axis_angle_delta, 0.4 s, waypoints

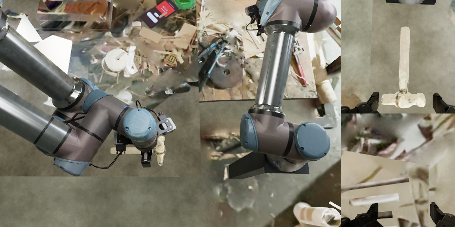R 746 -427 7, -15 -4 -99, 95 27 -16, 88. L -7 110 407, 0 0 -100, 100 3 0, 88. Camera -180 26 1357, 30 1 -95, 2 -100 0

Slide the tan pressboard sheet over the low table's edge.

right position: -3.9 -1.5 0.2; rotation: -0.07 -0.04 -1.00 2.9
left position: 0.0 0.0 -0.1
